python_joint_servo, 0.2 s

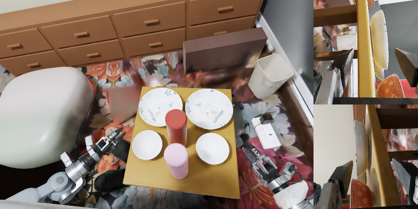R joints -121 0 11 93 149 -1 -73, 327 -394 369, 85 52 -9, -5 -10 -99, 58. L joints 86 -39 3 -111 -110 -4 27, 366 76 363, 76 -65 -3, -5 -10 99, 58. Camera 100 -183 1052, 49 16 -85, 10 -99 -13
right.servo_j([-2.109, 0.003, 0.197, 1.617, 2.595, -0.018, -1.281])
right.gripper.move(0.058)
left.servo_j([1.497, -0.676, 0.048, -1.929, -1.926, -0.078, 0.475])
left.gripper.move(0.058)

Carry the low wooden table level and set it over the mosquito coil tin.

finish()
